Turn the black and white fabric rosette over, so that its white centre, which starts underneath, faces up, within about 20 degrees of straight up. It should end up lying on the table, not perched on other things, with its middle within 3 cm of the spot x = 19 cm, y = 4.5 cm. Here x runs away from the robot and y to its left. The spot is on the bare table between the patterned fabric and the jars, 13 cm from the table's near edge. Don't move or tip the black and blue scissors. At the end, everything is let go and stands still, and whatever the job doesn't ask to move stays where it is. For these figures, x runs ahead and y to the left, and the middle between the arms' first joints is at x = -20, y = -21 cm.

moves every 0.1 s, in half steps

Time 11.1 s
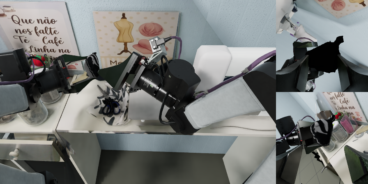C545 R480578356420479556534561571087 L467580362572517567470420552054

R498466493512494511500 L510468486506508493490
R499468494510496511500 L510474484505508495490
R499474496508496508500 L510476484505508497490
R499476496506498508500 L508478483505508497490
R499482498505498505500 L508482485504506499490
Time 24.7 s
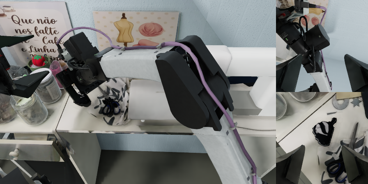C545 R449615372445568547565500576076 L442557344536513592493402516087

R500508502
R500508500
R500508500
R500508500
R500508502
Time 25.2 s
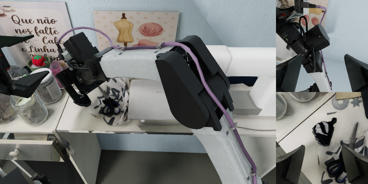C545 R449615372445568547565500576076 L442557344536513592493402516087

R500508502
R500506500
R500506500
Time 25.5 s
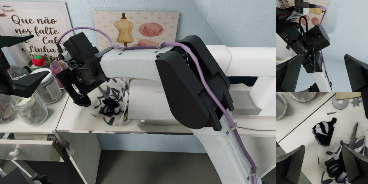C545 R449615372445568548565500576076 L442557344536513592493402516087

R500506500
R500506500
R500506500
done
